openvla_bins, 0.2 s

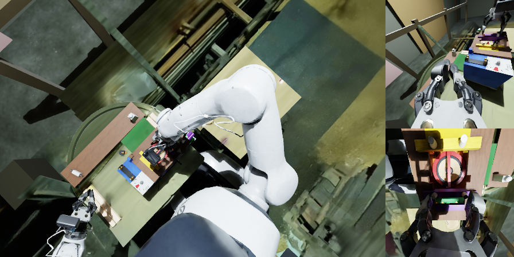R -134 73 893, -26 37 89, -74 -67 7, 81. L -429 265 807, 23 -95 19, 95 26 15, 0. Camera 1132, 0 -10 -99

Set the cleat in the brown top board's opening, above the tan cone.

128 128 128 128 128 128 213 128 128 128 128 128 128 0
